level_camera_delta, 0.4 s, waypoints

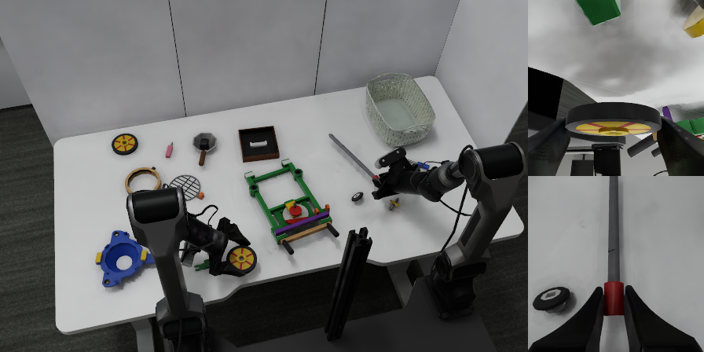R 308 1178 833, -38 72 57, 81 -4 59, 16. L -53 1180 604, 71 70 -9, 12 0 99, 73. Camera 1231, 0 81 58, 100 0 0

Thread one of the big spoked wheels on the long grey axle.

R500500500500500500484 L502490509521523501459
